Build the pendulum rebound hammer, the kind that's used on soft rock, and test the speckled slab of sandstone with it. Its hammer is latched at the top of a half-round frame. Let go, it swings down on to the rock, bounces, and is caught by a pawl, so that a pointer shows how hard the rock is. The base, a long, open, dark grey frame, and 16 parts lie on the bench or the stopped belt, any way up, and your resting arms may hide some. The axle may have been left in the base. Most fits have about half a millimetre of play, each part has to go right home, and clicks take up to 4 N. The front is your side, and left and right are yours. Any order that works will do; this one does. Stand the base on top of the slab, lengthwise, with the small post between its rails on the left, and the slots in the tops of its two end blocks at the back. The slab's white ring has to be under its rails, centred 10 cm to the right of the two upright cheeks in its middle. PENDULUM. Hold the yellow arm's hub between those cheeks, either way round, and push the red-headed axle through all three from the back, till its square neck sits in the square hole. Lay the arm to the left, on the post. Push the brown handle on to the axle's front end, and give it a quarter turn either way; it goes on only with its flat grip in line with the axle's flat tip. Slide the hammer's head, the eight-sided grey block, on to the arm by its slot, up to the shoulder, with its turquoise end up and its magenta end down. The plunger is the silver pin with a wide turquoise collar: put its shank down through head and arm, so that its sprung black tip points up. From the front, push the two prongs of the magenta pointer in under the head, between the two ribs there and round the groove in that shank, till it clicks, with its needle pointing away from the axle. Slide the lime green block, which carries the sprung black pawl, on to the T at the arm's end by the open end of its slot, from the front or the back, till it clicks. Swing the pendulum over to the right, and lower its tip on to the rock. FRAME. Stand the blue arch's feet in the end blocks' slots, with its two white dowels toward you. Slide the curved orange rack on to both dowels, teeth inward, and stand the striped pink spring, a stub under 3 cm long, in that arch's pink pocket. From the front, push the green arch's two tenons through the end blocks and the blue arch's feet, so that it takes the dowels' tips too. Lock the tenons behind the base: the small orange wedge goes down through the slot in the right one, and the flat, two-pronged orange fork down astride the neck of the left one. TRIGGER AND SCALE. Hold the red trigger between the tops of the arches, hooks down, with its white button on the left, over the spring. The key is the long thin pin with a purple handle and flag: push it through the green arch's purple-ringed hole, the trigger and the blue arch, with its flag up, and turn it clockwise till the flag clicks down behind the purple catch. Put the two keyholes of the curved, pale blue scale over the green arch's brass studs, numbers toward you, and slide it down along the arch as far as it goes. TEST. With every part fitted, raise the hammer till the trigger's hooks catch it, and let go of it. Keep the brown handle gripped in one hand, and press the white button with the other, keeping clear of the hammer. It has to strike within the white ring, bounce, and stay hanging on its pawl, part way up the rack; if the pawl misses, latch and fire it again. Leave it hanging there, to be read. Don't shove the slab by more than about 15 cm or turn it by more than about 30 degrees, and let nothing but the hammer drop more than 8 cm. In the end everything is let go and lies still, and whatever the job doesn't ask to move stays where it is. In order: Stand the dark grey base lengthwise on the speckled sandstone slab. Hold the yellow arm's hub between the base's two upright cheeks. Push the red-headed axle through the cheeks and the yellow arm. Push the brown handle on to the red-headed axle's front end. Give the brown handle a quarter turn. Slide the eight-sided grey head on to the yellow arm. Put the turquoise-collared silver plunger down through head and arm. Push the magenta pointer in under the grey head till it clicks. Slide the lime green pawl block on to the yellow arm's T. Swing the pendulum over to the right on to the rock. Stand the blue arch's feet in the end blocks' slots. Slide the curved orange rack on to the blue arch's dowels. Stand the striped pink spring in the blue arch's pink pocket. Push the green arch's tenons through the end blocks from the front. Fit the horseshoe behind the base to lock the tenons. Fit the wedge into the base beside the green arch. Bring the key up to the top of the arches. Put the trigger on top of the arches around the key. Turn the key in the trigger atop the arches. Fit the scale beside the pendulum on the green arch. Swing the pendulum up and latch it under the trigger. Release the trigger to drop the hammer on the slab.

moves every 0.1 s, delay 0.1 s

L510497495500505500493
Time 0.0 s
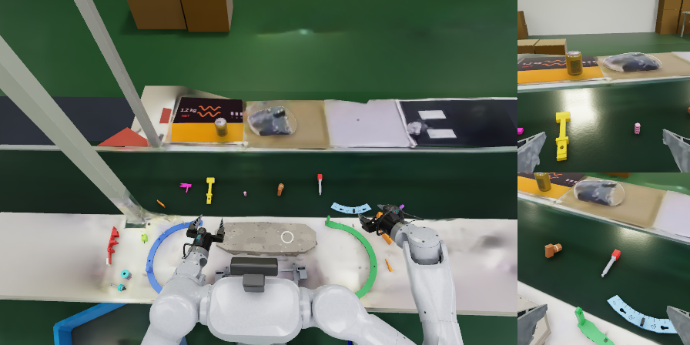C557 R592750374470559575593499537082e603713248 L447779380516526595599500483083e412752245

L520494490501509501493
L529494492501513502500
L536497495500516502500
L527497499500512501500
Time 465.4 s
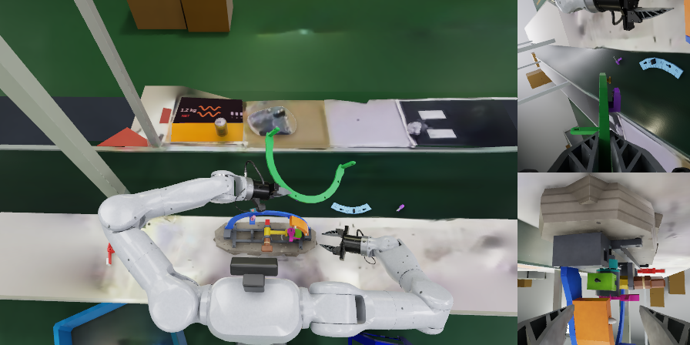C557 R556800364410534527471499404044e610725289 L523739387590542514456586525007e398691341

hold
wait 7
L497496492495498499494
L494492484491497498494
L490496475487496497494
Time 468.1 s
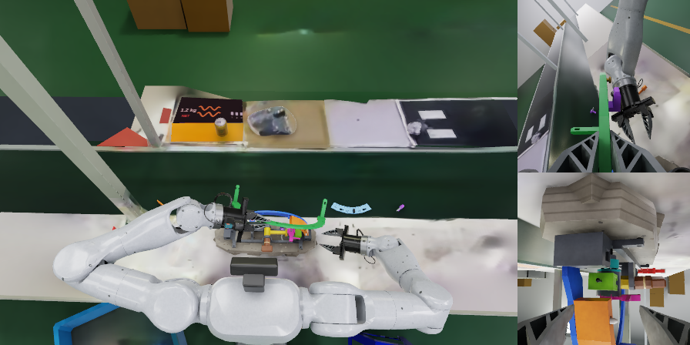C557 R556800364410534526472499404044e610725289 L503726351594533503483557419007e376700309

L487478485484496497494
L487489486483496498494
L488499487483496498494
L483512488482496498494
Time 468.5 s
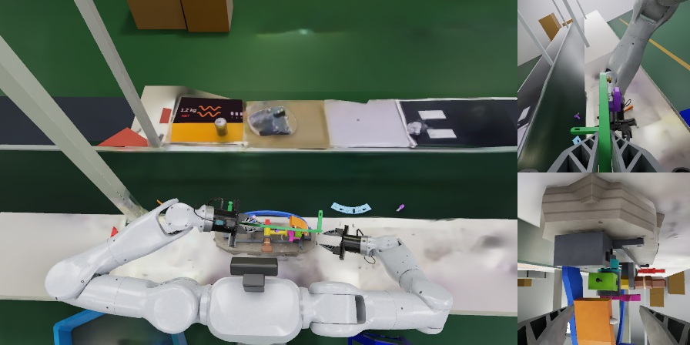C557 R556800364410534526472499404044e610725289 L498721345595530501490535407007e373703299

L478521487481496498494
L476525489487496499494
L476526490493498499494
L476526490495499499494
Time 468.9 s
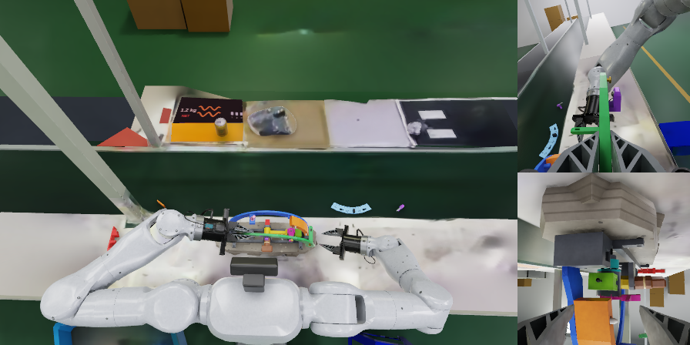C557 R556800364410534526472499404044e610725289 L489731340596529499493519402007e372707287

L484517495496499499494
L485517495496499499494e501495483
L481523492496499499494e502493481
L476530491495498500494
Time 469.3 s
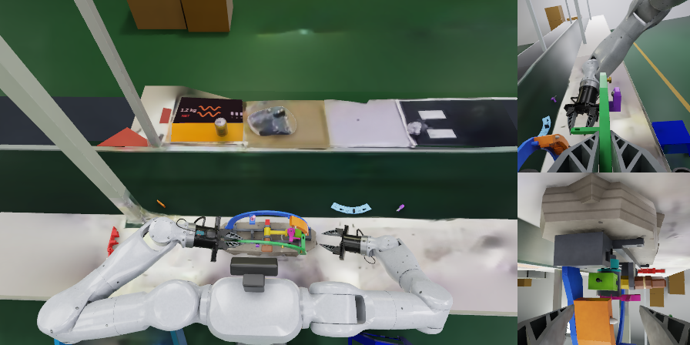C557 R556800364410534527472499404044e610725289 L481739338596528498494514401007e373708279

L484519494497499500494
L500521501496499500494
L510528504496500499494
L513534503494500499494
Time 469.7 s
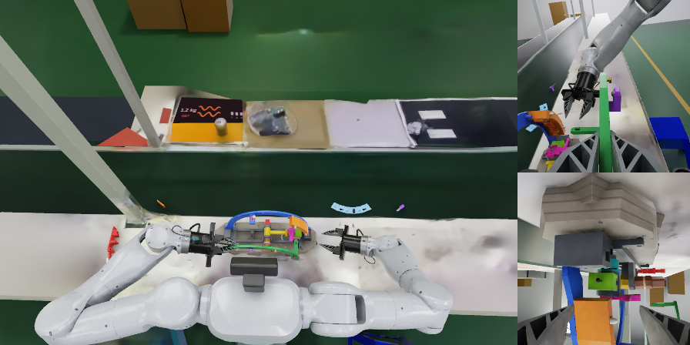C557 R556800364410534527472499404044e610725289 L479749338596527499496510401007e373707280

L517532505494500500494
L519528506496501500494
L518522505497501499494
L514518503497501499494
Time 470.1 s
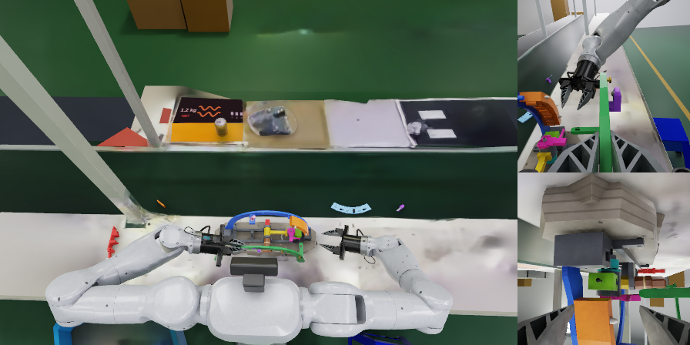C557 R556800364410534527472499404044e610725289 L486760342596527499498504400007e373707294

L510512501
L507509503498500500494
L506507505
L506506505
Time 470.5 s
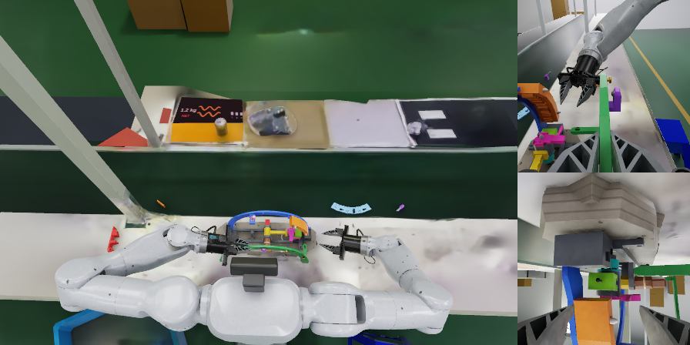C557 R556800364410534527472499404044e610725289 L489764344596527498498502400007e374708302

L505505504
L505505503
L504505503499501500494
L504504503
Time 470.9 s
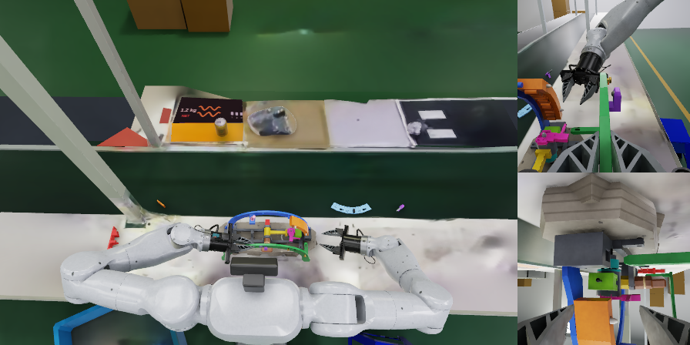C557 R556800364410534527472499404044e610725289 L491766346596527498497501400007e375709307

L504503503499500499494
L503501501
hold
hold
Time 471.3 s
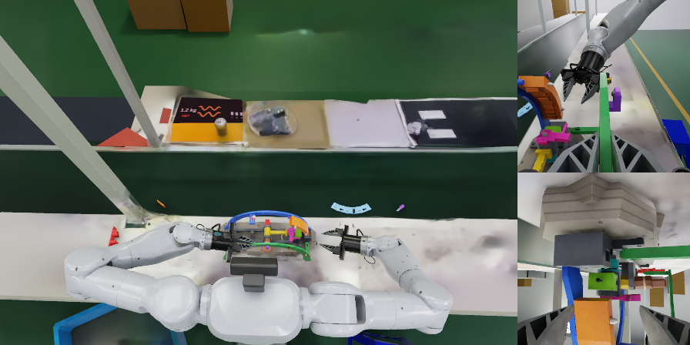C557 R556800364410534527472499404044e610725289 L492767346596527498498501400007e376709309

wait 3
L500500502
L500500505
L500499506
L501498507
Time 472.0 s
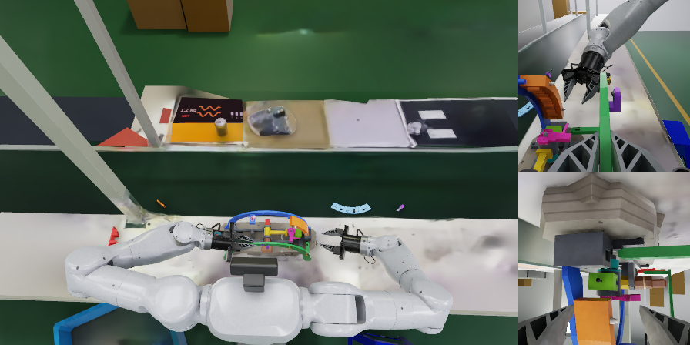C557 R556800364410534527472499404044e610725289 L492767348597526498498500400007e376709310

L501499505
hold
hold
hold
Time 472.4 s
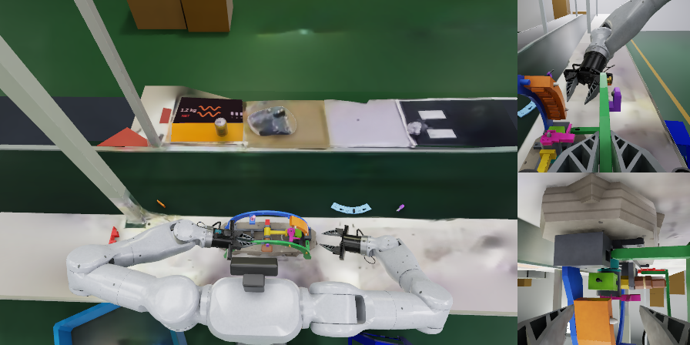C557 R556800364410534527472499404044e610725289 L492767349597526498497500400007e376709311

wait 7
L500499500
L500499501
L500500503
L500500504
L500500504
L500500504
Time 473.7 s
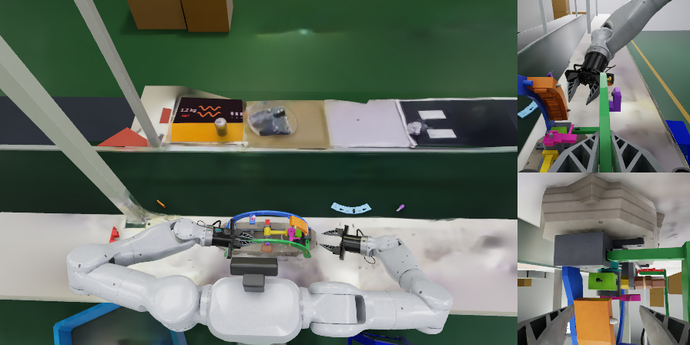C557 R556800364410534527472499404044e610725289 L492767350596526498497500400007e376709312

L500500505
L500499505
L500499505
L501500504
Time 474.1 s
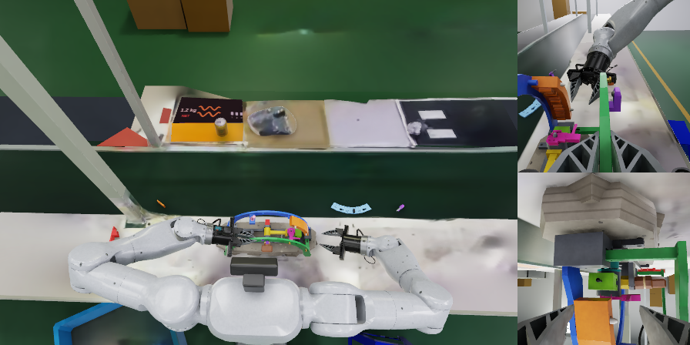C557 R556800364410534527472499404044e610725289 L492767352596526498497500400007e377709313

L501500505
L500499503
L500499502
hold
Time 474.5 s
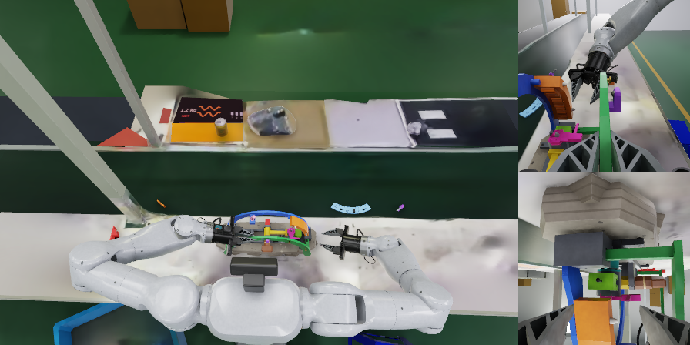C557 R556800364410534527472499404044e610725289 L492767353596526497497500400007e377709314

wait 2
R499499494500497498483
R498498488499494496483
R497496486499493495490
R498496486499493494500
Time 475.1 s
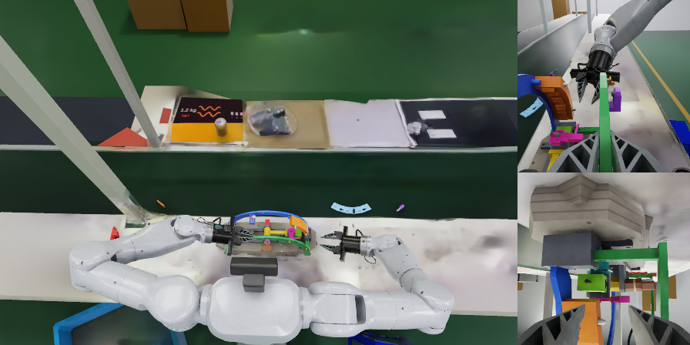C557 R555800361410538520478500402028e611723289 L492767353596526497497500400007e377709314

R498496485499493494500
R499497489500495496500
R498498490500494496500
R496499487499492495500
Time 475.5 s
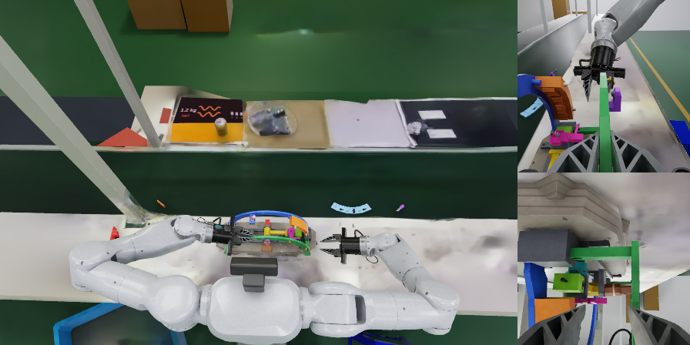C557 R554799356411544512487501401028e612719288 L492767353596526498497500400007e377709314

R495498487499492495500
R492500492499494496500
R490503496500495497500
R491502498500497499500
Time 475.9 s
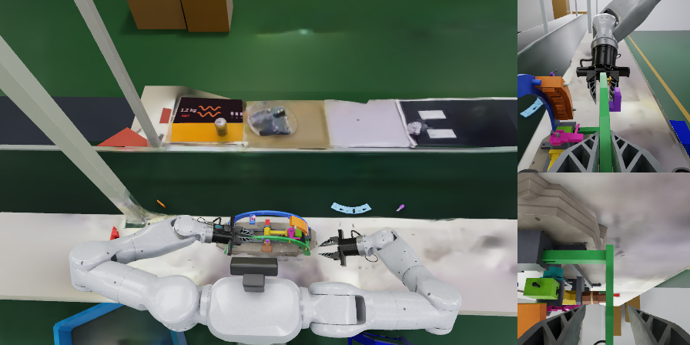C557 R552800352413550503497500400028e612718288 L492767353596526498497500400007e377709314

R491502500
R491504500
R490505500
R491504500
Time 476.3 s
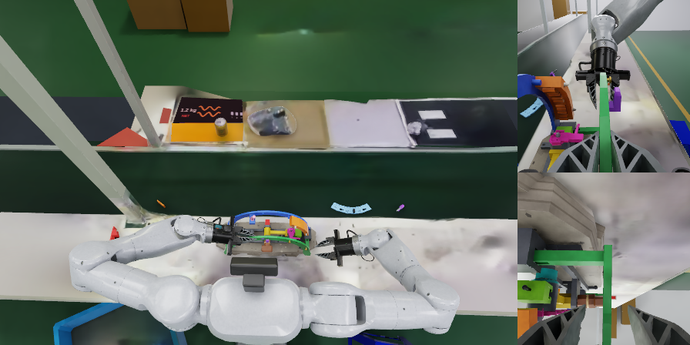C557 R549801352413550502497500400028e611720289 L492767353596526498497500400007e377709314

R492504499
R492504499
R493504499
R493503499
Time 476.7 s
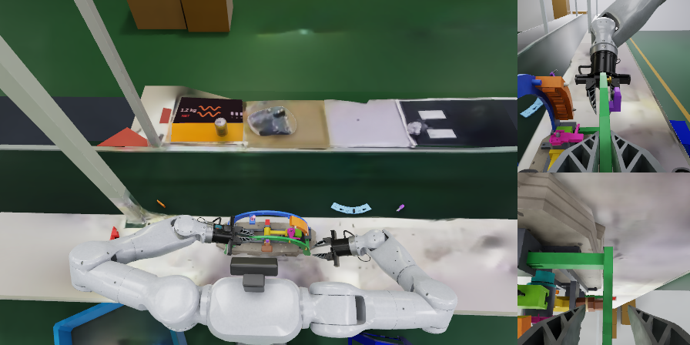C557 R546802352413550502497500400028e611721289 L492767353596526498497500400007e377709314

R494503499
R494503499
R496502499
R496502499
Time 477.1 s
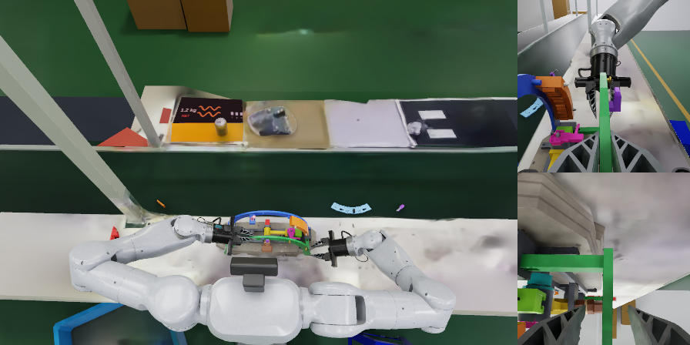C557 R544803352413550502497500400028e611723289 L492767353596526498497500400007e377709314

R495503499
R494503499
R494503499
R495503499
